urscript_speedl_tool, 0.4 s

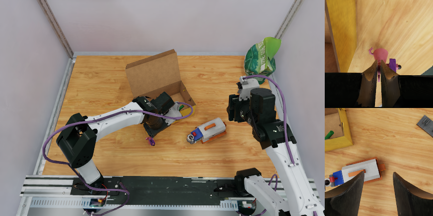R 270 726 415, -14 58 80, 98 0 17, 49. L -48 878 372, 21 97 10, 49 -2 -87, 4. Camera 956, -1 87 50, 100 1 0

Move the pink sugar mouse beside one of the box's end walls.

speedl(in_tool([0.000, 0.000, 0.000, 0.00, 0.00, 0.00]), a=5) # right
rq_move(112) # right
speedl(in_tool([-0.035, 0.006, -0.154, 0.04, -0.03, -0.19]), a=5) # left
rq_move(255) # left
